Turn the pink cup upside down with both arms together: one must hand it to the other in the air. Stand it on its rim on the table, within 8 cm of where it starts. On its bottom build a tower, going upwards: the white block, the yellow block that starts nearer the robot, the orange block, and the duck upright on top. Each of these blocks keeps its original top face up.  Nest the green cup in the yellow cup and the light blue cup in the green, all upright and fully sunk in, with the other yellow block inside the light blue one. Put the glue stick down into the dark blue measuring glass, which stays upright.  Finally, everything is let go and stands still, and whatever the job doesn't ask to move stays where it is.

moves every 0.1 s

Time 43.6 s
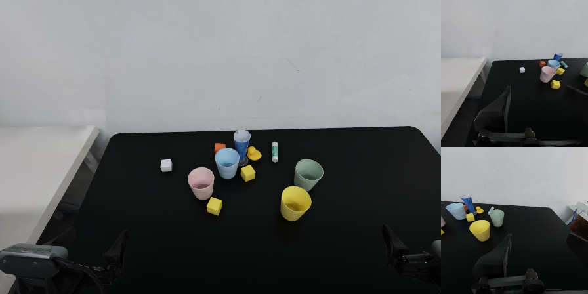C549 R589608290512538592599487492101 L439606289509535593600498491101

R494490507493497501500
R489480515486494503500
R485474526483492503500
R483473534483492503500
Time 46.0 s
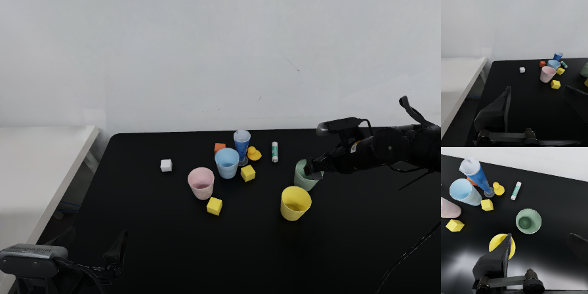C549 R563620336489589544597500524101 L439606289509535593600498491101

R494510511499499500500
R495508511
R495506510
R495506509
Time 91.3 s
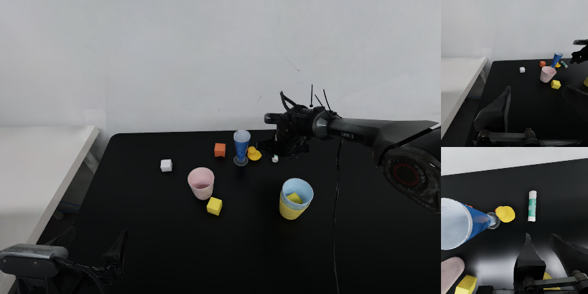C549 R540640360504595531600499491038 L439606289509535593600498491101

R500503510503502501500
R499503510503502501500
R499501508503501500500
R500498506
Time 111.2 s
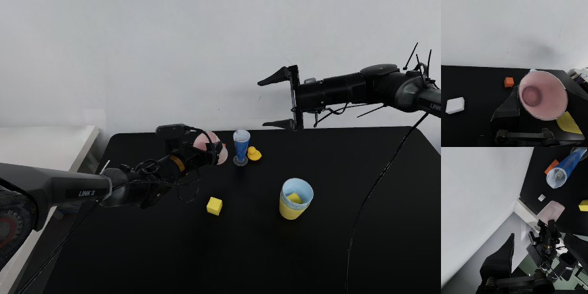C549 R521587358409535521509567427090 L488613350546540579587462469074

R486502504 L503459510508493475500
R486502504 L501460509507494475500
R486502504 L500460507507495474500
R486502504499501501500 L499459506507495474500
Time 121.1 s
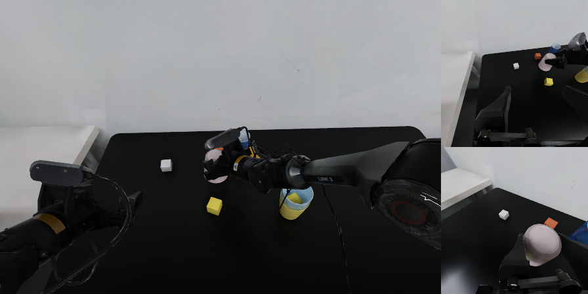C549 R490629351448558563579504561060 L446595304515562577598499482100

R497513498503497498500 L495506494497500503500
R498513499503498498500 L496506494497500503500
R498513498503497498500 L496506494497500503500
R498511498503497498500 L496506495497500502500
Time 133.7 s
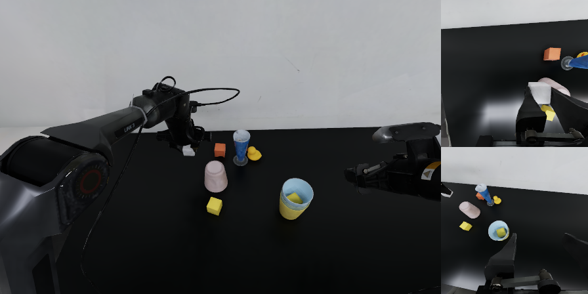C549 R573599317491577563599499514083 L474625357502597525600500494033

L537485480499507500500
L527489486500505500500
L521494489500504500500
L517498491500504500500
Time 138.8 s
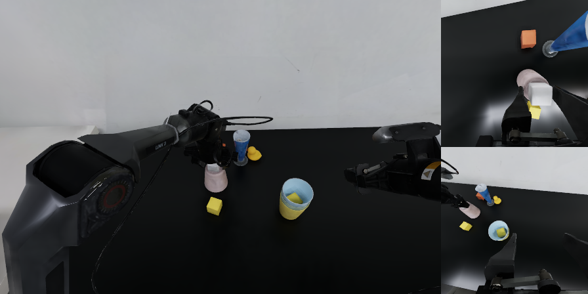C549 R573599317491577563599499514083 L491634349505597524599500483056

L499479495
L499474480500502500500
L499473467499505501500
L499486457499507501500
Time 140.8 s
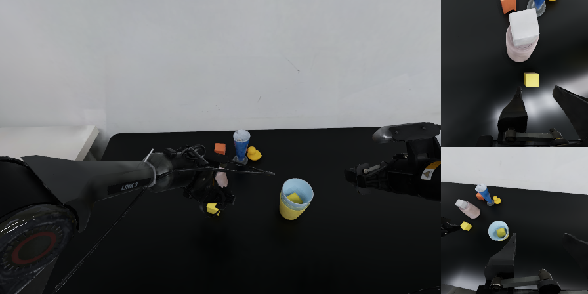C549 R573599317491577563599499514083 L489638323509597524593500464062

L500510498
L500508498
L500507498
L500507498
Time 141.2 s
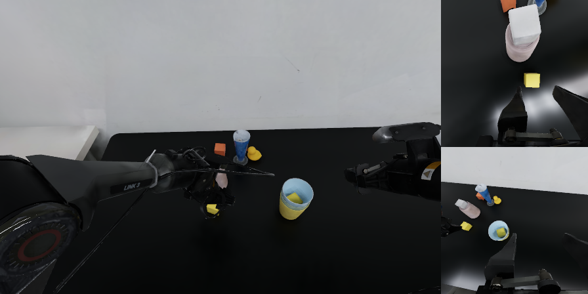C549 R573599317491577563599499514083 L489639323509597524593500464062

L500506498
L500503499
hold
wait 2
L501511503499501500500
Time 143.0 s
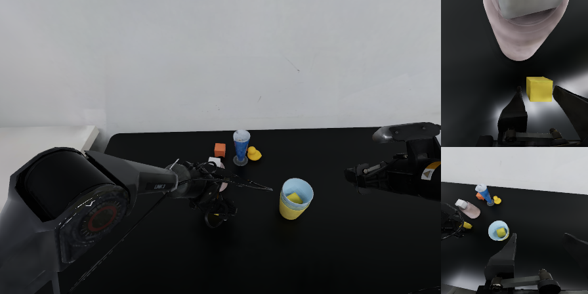C549 R573599317491577563599499514083 L491654323508597521593500463062

L501498508
L501497507
L501497507
L501497506
L501497506
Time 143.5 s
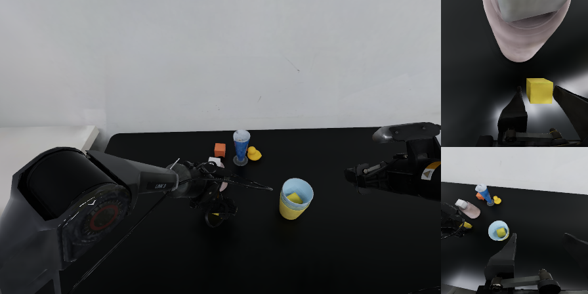C549 R573599317491577563599499514083 L491654324508597521593500463062

L500497505501499499464
L500498504501500499464
L500499502501500500479
L501499501500500500495
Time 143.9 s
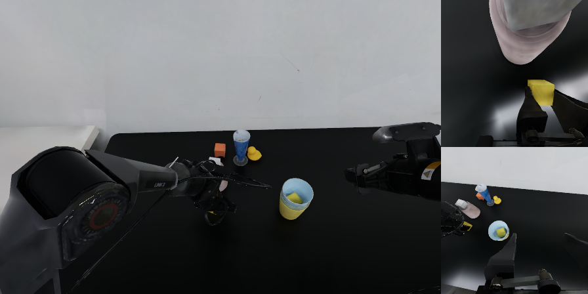C549 R573599317491577563599499514083 L491653325509597522593500463032

L501499500500500500495
L501500499500500500495
L500501498500500500505
hold
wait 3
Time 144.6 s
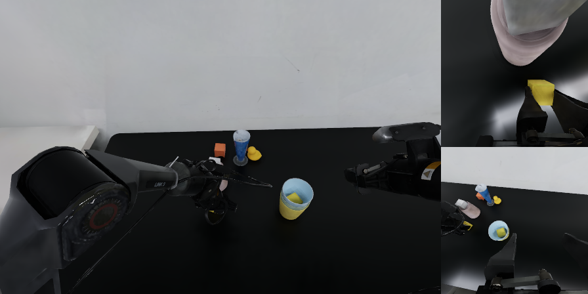C549 R573599317491577563599499514083 L491653325509597523593500464032

hold
L498500499
hold
hold
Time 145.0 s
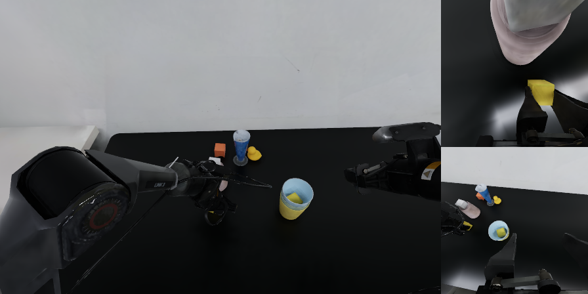C549 R573599317491577563599499514083 L491654325509597523593500464032

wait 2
L501487501
L501474502
L501457503
L501446505500499501500
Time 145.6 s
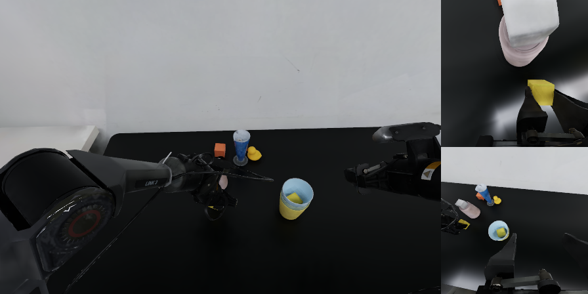C549 R573599317491577563599499514083 L491645326509597524593500463032

L502440506
L501438505500498501500
L500440509499497500500
L500442514499495499500
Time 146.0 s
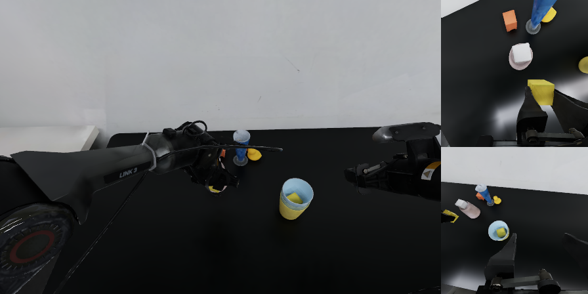C549 R573599317491577563599499514083 L492625329508596525594501465032

L500459524498493499500
L500475529498492500500
L499488529498493500500
L499497521497494501500
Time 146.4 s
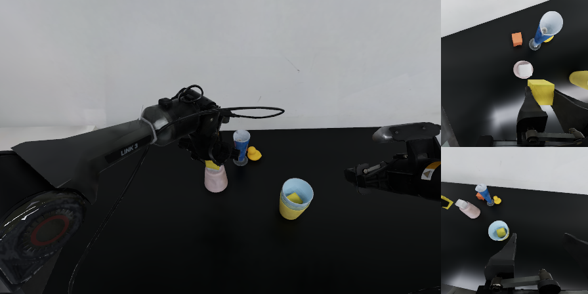C549 R573599317491577563599499514083 L492616339507596527596501472032

L498503517497495500500
L499506514497495500500
L499507512498495500500
L499506510498496500500
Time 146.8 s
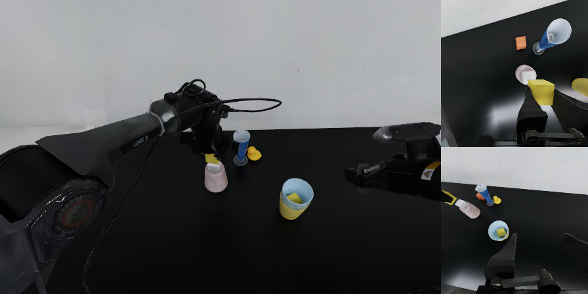C549 R573599317491577563599499514083 L491618344505597526597501476032

L499505509498497500500
L499504508498497500500
L499504508498497500500
L499504507498497500500
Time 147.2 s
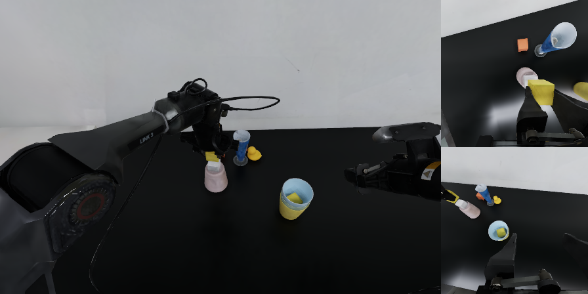C549 R573599317491577563599499514083 L491619347505597525598501478032

L499503506498497499500
L499502503498497499500
hold
hold
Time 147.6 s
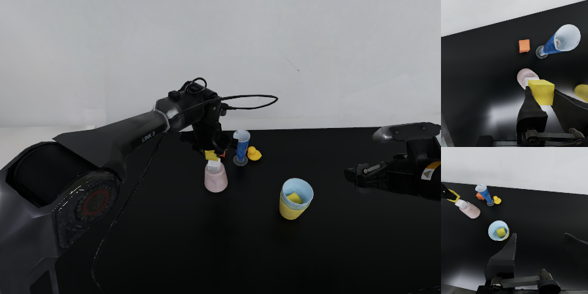C549 R573599317491577563599499514083 L491620348504597525598501479032

hold
hold
hold
hold
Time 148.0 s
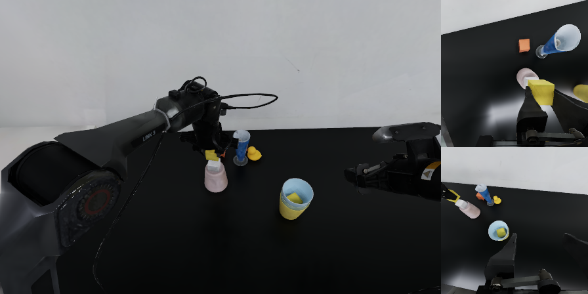C549 R573599317491577563599499514083 L491620348505597524598500480032

hold
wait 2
L500505500
L500509499
L499511499
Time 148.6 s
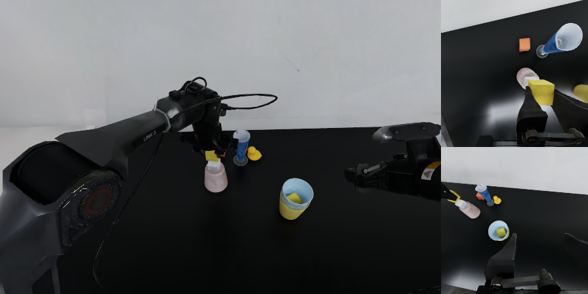C549 R573599317491577563599499514083 L491621348504597523598500481032

L500510499499500500500
L500510500
L500510501
L500510501
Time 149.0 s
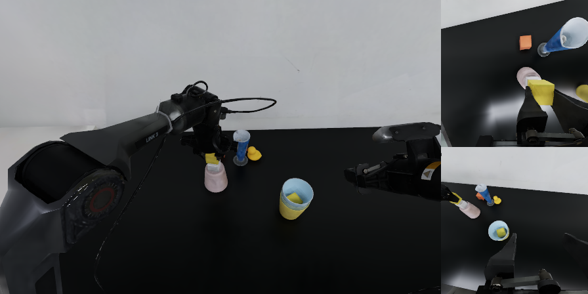C549 R573599317491577563599499514083 L491624348504597522598500481032

L501511501
L501509500
L501507500
L500504500
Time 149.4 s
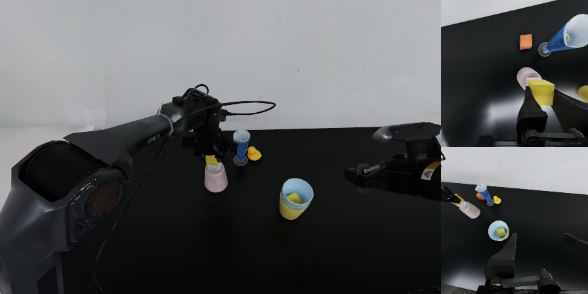C549 R573599317491577563599499514083 L491625348504597522598500481032

L500503500
L500503500
L500503500
L500502500
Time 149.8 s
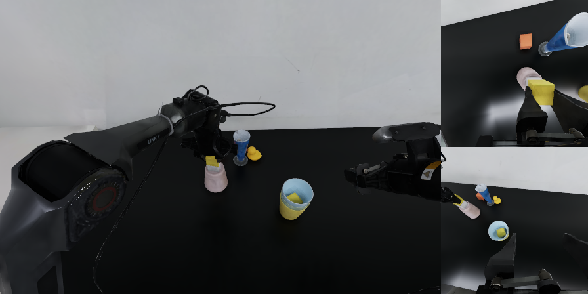C549 R573599317491577563599499514083 L491626348504597522598500481032

hold
hold
L500500500501500500524
L500500500501500500524
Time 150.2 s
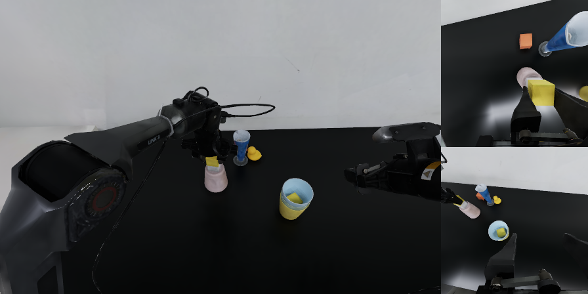C549 R573599317491577563599499514083 L491627348505597522598500481047

L500499500500500500513
L501498501
L501498501
L500498501
L500498501
hold
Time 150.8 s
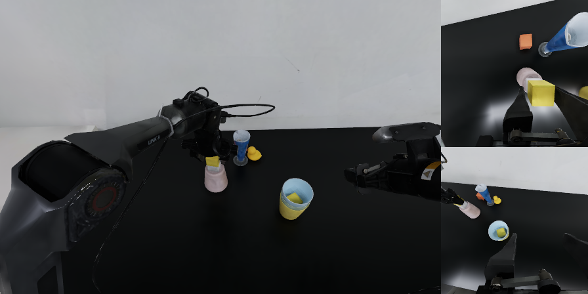C549 R573599317491577563599499514083 L491627348505597523598500481054

hold
hold
hold
hold
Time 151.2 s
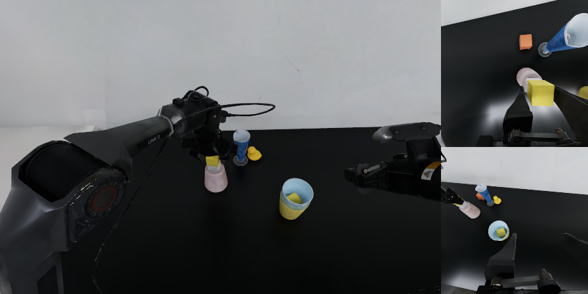C549 R573599317491577563599499514083 L491626348505597523598500481054

L500489499
L500477499
L501469505500507498500
L502465510500515496500
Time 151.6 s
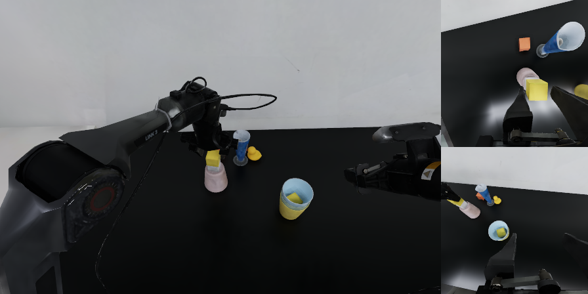C549 R573599317491577563599499514083 L491620349506597522598499478054

L503472514500520494500
L503480515500522493500
L503489515501523494500
L503495515501523494500
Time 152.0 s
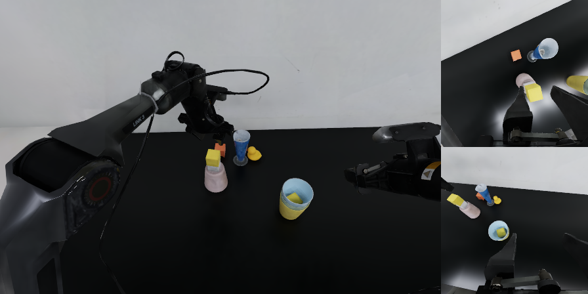C549 R573599317491577563599499514083 L491612355518596520589493455054

L503498515502523494507
L503499516503523494507
L503502516504523493508
L502504516505523493505
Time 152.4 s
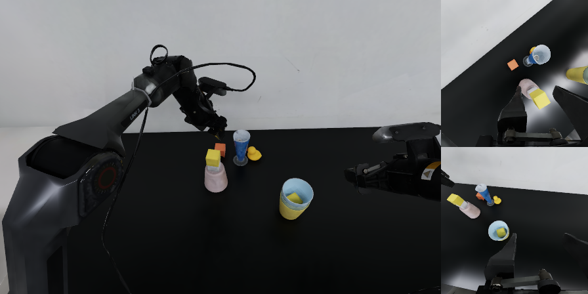C549 R573599317491577563599499514083 L491612361530594518574489434064

L501507517505523493507
L500509517506523494505
L500512517507522493500
L499514518508522493500
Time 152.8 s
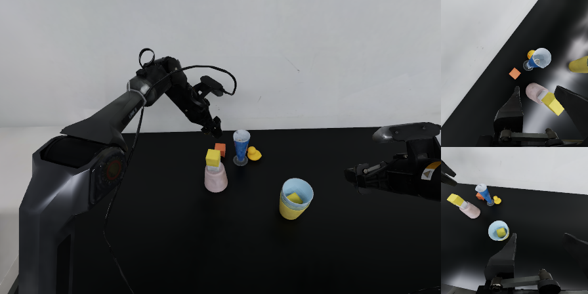C549 R573599317491577563599499514083 L491615367540590515555490417069

L498518519509521493500
L497521519510521493500
L497529518509519493500
L497533518509517493500
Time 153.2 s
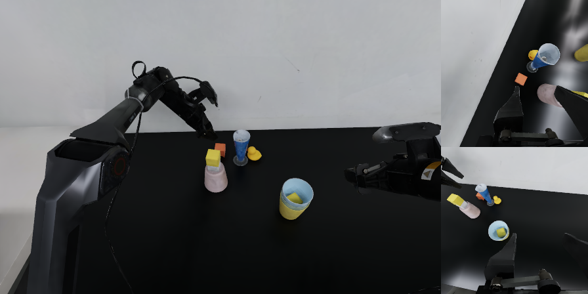C549 R573599317491577563599499514083 L489622372549586513536494407069

L498530516508513494500
L500527512506508496500
L501522508505504497500
L502518506503502498500
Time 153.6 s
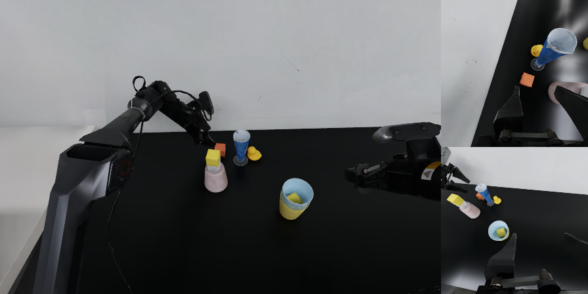C549 R573599317491577563599499514083 L488633375554583512523499403069

L501517505502501498500
L500517503
L500514503501500498500
L501512502
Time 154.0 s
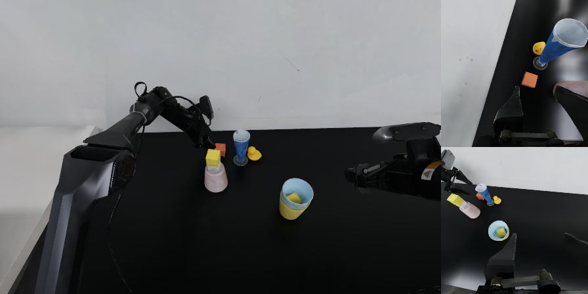C549 R573599317491577563599499514083 L488637376555583512521500402069

L501512501500500499500
L500513501
L500513501
L500509502
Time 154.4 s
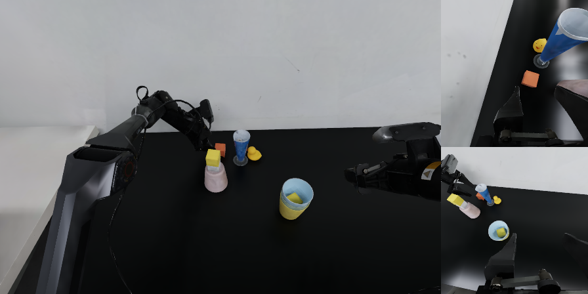C549 R573599317491577563599499514083 L487640376555583511520499402069

L501505502
L501503502
L501502502
L501502502
L501502502
L501502501
